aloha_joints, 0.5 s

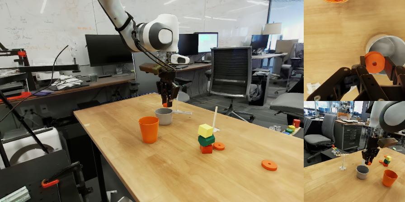R joints 24 32 -7 -104 7 134 16, 613 208 108, -3 2 -100, 3 100 2, 36. Camera 198 -342 337, 50 81 -30, 84 -54 -5
[0.424, 0.555, -0.115, -1.813, 0.114, 2.344, 0.275, 0.41]

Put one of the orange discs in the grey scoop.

[0.473, 0.619, -0.119, -1.753, 0.094, 2.365, 0.357, 0.00]
